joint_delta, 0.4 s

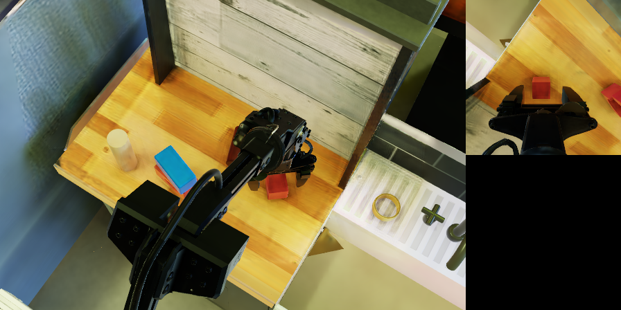R joints 5 36 1 2 52 -39, 380 30 52, -2 -1 -100, -68 73 1, 56. Camera 98 -93 843, 32 23 -92, 58 -82 0

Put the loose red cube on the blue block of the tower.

R495529489510477491500
